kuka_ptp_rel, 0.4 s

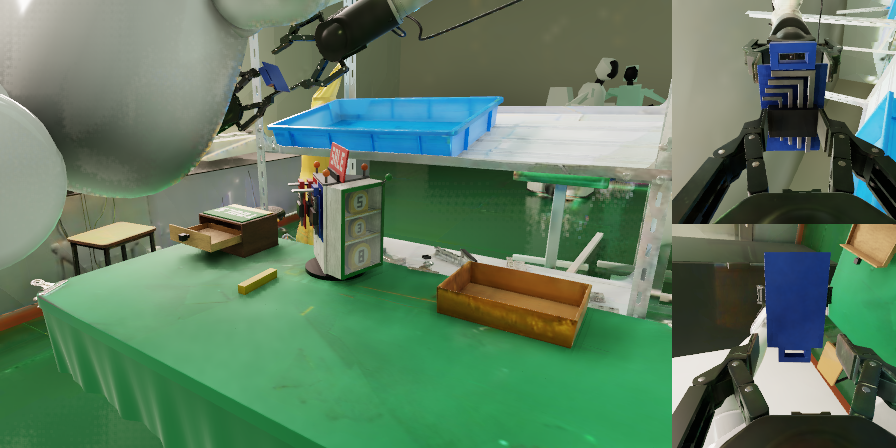R joints 142 -58 -111 48 -7 -94 92, 332 40 459, -23 86 -46, 13 -44 -89, 72. L joints -38 43 24 -64 5 87 121, 350 87 439, 36 -81 46, 12 -45 -89, 46. Camera -435 -534 422, 82 49 -28, 51 -86 0

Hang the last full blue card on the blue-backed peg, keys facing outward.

R: PTP_REL {A1 0.01, A2 -0.25, A3 0.03, A4 -2.17, A5 0.03, A6 -1.91, A7 -0.16}
R: GRIP(72.0)
L: GRIP(33.0)
